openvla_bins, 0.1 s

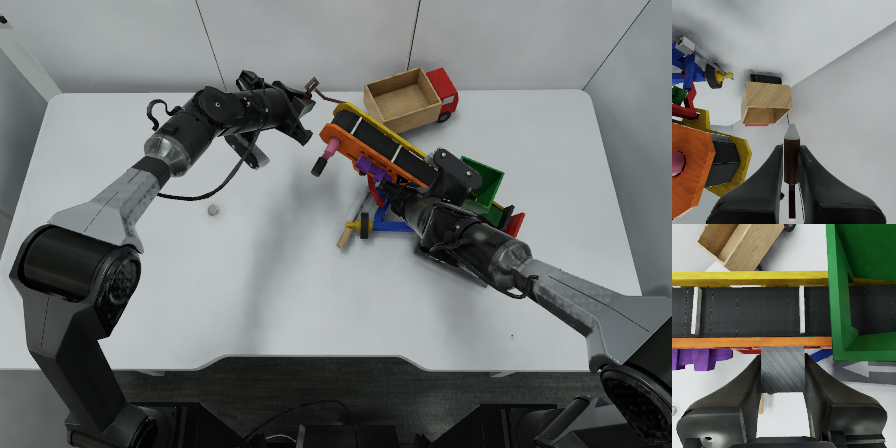R 126 -37 784, -5 -22 97, 84 52 16, 30. L -54 -202 796, 55 -29 78, -67 -72 20, 13. Camera 847, -2 -40 -92

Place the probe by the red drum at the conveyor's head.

128 128 128 128 128 128 0 131 130 130 128 130 127 0
